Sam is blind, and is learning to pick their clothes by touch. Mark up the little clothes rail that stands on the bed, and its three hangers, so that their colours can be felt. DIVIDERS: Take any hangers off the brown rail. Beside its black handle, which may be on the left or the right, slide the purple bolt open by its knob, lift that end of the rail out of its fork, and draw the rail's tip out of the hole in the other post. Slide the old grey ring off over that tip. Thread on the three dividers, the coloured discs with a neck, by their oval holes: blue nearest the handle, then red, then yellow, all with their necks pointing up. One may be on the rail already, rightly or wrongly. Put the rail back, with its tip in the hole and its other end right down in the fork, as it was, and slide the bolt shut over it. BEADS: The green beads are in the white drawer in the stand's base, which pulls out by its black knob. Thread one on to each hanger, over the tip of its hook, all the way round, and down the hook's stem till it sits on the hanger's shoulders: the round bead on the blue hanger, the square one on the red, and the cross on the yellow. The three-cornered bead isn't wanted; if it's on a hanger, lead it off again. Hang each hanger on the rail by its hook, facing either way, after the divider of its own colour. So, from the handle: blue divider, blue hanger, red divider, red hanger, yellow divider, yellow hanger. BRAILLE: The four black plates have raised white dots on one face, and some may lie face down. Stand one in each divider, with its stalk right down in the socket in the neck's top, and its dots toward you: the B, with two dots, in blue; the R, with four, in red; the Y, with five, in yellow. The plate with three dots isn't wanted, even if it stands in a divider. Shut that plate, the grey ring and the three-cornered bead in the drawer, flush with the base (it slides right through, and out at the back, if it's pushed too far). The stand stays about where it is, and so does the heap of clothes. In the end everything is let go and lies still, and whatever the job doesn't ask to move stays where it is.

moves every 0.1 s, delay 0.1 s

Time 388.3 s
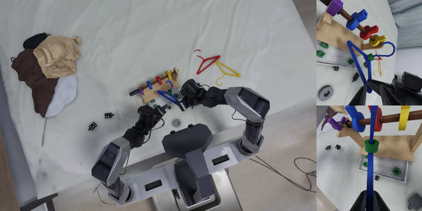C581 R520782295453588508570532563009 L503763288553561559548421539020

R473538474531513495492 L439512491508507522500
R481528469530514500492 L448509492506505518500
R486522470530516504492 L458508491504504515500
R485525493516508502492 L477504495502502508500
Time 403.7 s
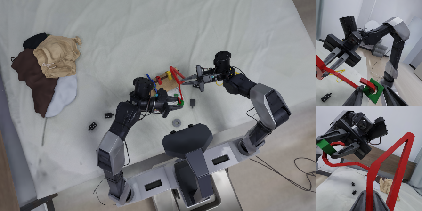C581 R521728309403517484479470593009 L521719285593536506521460411029

R509514488478511498491
R509513487477512498491
R509511486477512497491
R508510485478512497491
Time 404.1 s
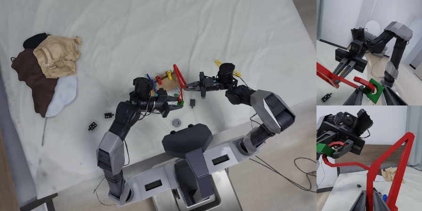C581 R525735304402517494495506600009 L521719285593536506521460411029

R507508483478512498491
R506507482477512498491
R505505481477512498491
R505503481478512499491
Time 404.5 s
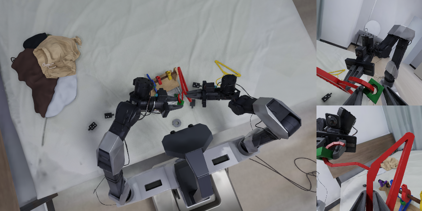C581 R527739297402521504512540591009 L521719285593536506522460411029

R504501480478513499491
R503499479477512498491
R502497478477512498491
R501496478477512498491
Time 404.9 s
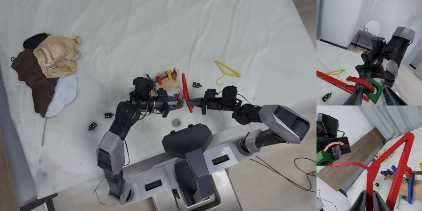C581 R528739289405527513528567568009 L521719285593536506522459411029

R499492479477512499491
R498490480477511499492
R497488481477511500492
R497487482477512499492
